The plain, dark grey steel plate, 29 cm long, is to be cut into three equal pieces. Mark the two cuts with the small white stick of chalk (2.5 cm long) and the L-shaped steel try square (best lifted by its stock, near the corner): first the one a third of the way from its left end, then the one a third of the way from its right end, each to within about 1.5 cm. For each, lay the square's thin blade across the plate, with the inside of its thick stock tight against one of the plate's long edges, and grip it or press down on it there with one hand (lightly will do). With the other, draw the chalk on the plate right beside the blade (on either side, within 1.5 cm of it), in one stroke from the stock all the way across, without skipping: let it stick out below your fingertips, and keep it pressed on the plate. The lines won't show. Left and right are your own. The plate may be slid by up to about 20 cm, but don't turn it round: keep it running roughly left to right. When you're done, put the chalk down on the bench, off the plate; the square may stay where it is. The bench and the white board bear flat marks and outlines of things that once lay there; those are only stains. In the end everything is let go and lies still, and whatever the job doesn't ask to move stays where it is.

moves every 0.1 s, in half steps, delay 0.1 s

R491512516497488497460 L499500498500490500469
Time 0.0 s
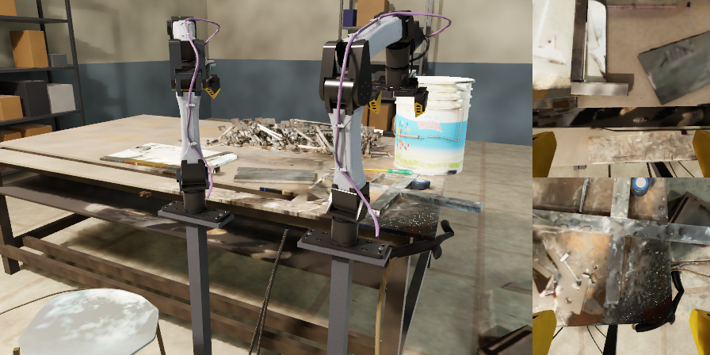C517 R591540533521590538588500452093 L447537609524587543589498454093

R483524531495474493460 L501500496500480500469
R471540557494454487460 L494514502497466499484
R463548576494440483460 L493522509497454497500
R452556599498426482460 L485542524490440497500
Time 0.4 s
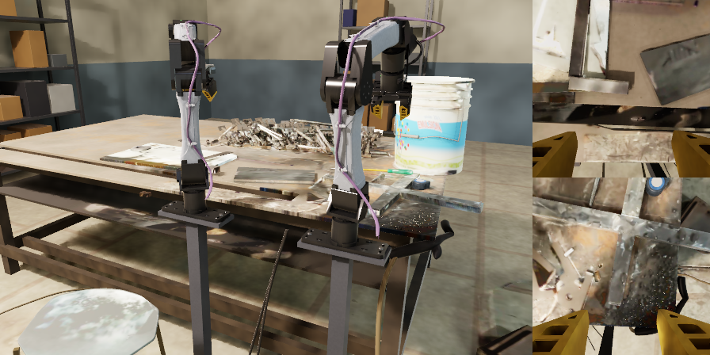C517 R587544538516591538593498464036 L447541609521589541592496462063

R445560615502416480474 L479560537486428496500
R443562623501410478492 L475566543484420497500
R442562626502406476500 L471572544484414497500
R442552632506404475500 L469574545485412499500
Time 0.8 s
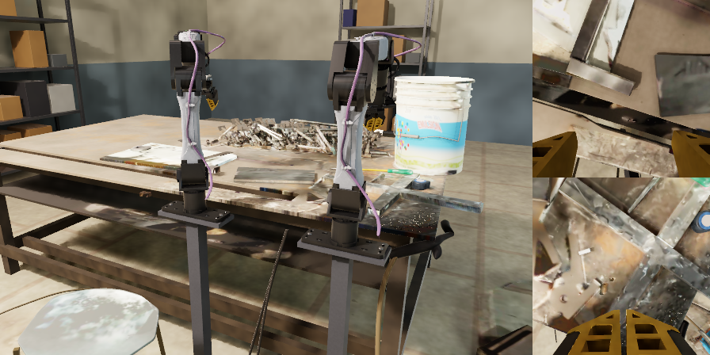C517 R577556553508592538599490505000 L446550613511592538599492491063

R439542636510402475500 L470570540485410499500
R437544634509402478500 L469558545489410500500
R435540635511400477500 L470550547492408501500
R431544625508400480500 L471554533485408501500
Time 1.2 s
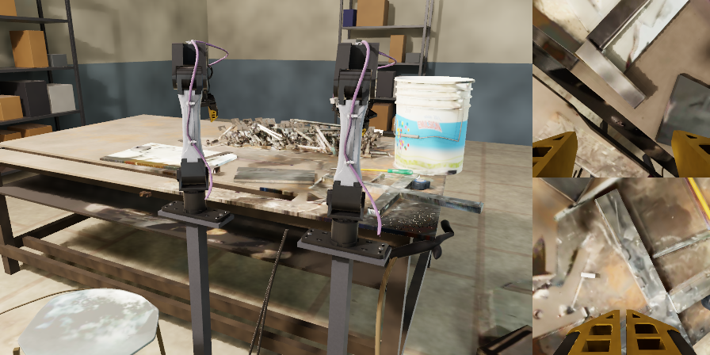C517 R568568572498593537584482550000 L443562620499596529595492532063

R427550612500398483500 L472554524482410502500
R427556608499400484500 L474556522484414503500
R426562604497402484500 L476562515482418504500
R434564584497418486500 L476574510484428503500
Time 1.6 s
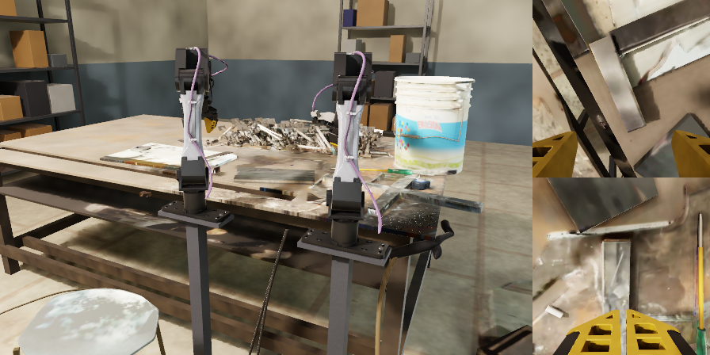C517 R559578592491594534550475583000 L440574626490598518574495567063

R442566571498432488500 L476580510489438504500
R457568553497452492500 L479576505491452505500
R467566552500466494500 L479574501494464506500
R474570530497480497500 L482564498494476506500
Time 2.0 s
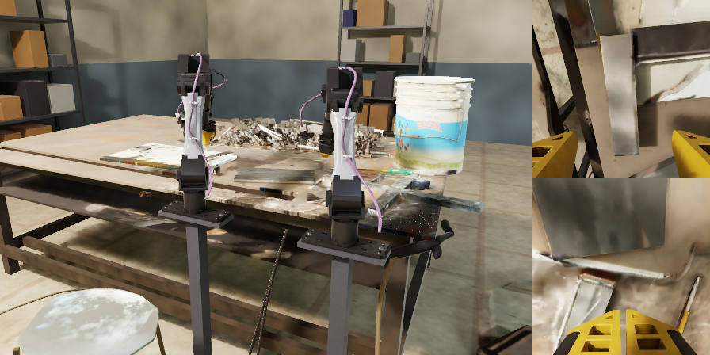C517 R551590604488595530520473594000 L438586628488599508554500584063

R480570515495492498500 L486554496496484508500
R486546507 L486534496498490507500
R490532501 L488520496498492507500
R494518500496498501500 L492504496498496505500
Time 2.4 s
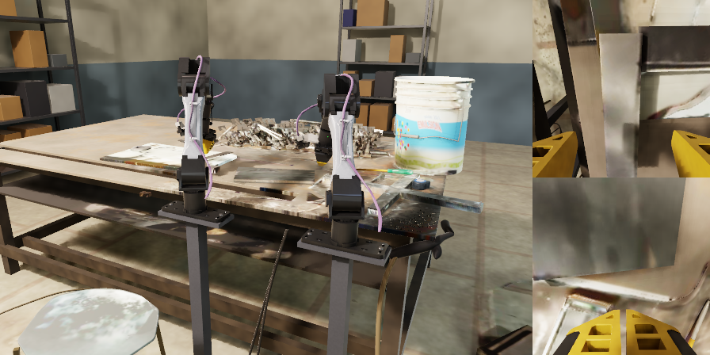C517 R549597607487595528515473595000 L438594629487599507549500587063

R497508499499496503500 L499498496499500503500
R497510497 L498498494
R495510498 L497498492
R494510496 L497498491
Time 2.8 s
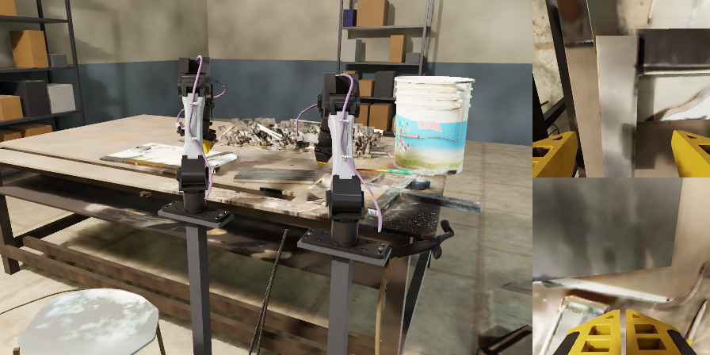C517 R549597607487595529514472595000 L438594629487599509549499587063

R494510496 L496498489
R494510496 L496498489495498504500
R494510496 L497498491
R494510496 L497498491
R494510496 L495498491
R494510496 L493498492
R494510496 L493498492
R494510496 L493498492
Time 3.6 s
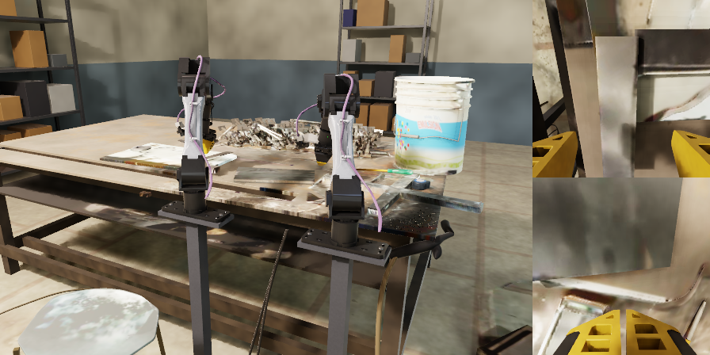C517 R549597607487595529514472595000 L438594629487599509549499587063

R494510496 L495498491
R494510496 L495498491
R496508495 L495498491
R497504497 L495498491
R499502496 L495498491
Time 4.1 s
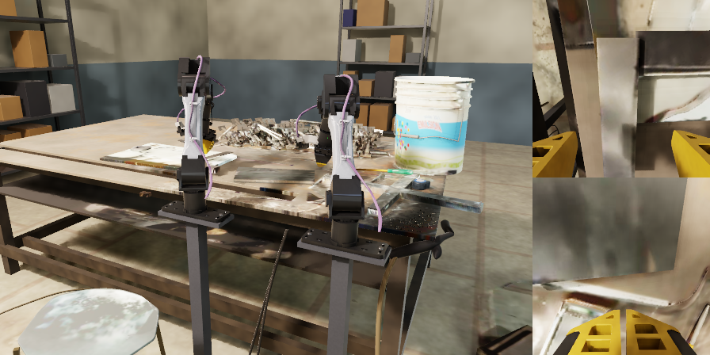C517 R549598607486595529513473595000 L438594629486599509548499587063

R499500496 L497498492
L498498494
hold
hold
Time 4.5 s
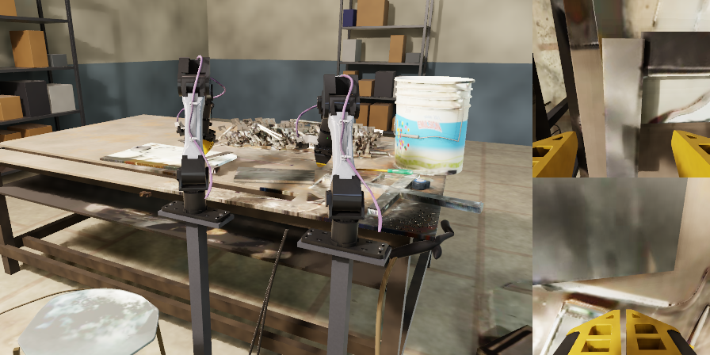C517 R548598607486595529513473595000 L437594629485599507548501588063

hold
hold
hold
hold
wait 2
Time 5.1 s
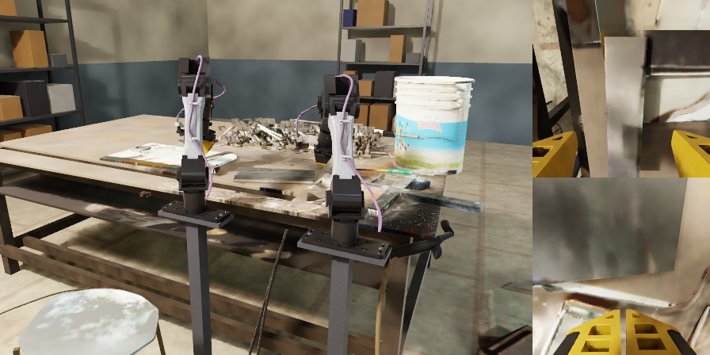C517 R548598607486595529513473595000 L437594628485599507548501588063

hold
R496526499497502499500 L498522501499502498500
R494550500 L496546501499502496500
R496564499 L496560501
R497568503 L499568504501504496500
R495554510 L497566510503504497500
R497540516506502498500 L498562511505504496500
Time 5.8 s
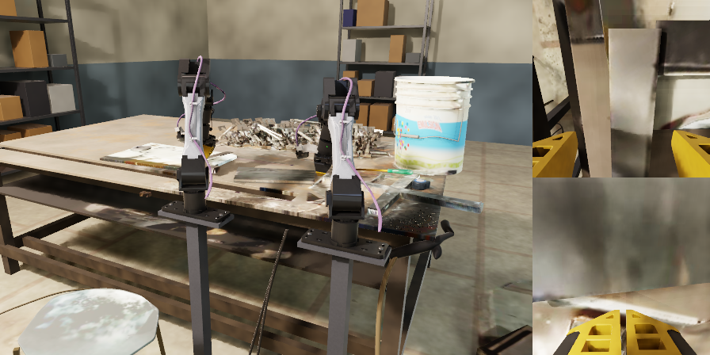C517 R548607605486596525513477596000 L437599627485599505548503588063

R498528511505502496500 L498548513505504496500
R502526506 L498534513503504497500
R505514502501502497500 L499520515504504499500
R507504502501502497500 L500512513504502501500
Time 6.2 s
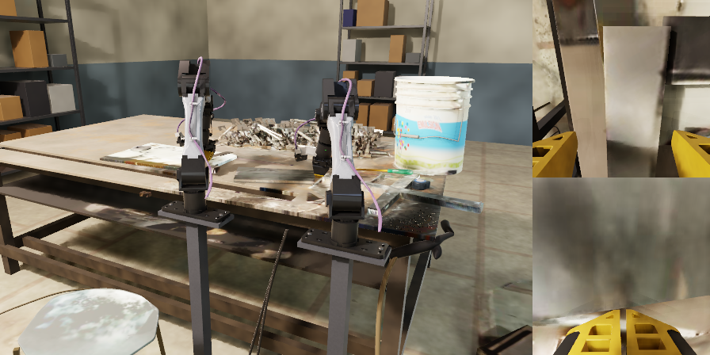C517 R547609607485595527512474596000 L437603627485599506548501588063

R507504502 L500512511
R505504502 L499512509
R505504502 L499512509
R505504502 L499512509
R505504502 L499512509
R505504502 L499512509
R505504502 L500512506
R505504502 L499512503
